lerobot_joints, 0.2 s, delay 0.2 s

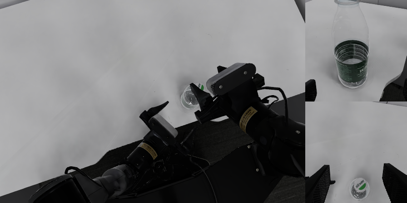R joints 71 57 -50 -45 63 67, 208 -144 310, 73 20 -65, 26 -97 0, 61. L joints -75 114 -33 -16 -54 7, 172 -87 92, 46 -79 -41, -87 -50 0, 99. Camera 106 11 864, 17 -5 -98, -30 -95 0
{"right_j1.pos": 70.9, "right_j2.pos": 57.5, "right_j3.pos": -49.9, "right_j4.pos": -44.5, "right_j5.pos": 63.2, "right_j6.pos": 66.8, "right_grip.pos": 62, "left_j1.pos": -74.5, "left_j2.pos": 114.0, "left_j3.pos": -32.6, "left_j4.pos": -15.8, "left_j5.pos": -54.5, "left_j6.pos": 7.3, "left_grip.pos": 100}

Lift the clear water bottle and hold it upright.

{"right_j1.pos": 70.9, "right_j2.pos": 57.5, "right_j3.pos": -49.9, "right_j4.pos": -44.5, "right_j5.pos": 63.2, "right_j6.pos": 66.8, "right_grip.pos": 62, "left_j1.pos": -72.3, "left_j2.pos": 122.0, "left_j3.pos": -37.9, "left_j4.pos": -13.6, "left_j5.pos": -59.1, "left_j6.pos": 6.2, "left_grip.pos": 100}
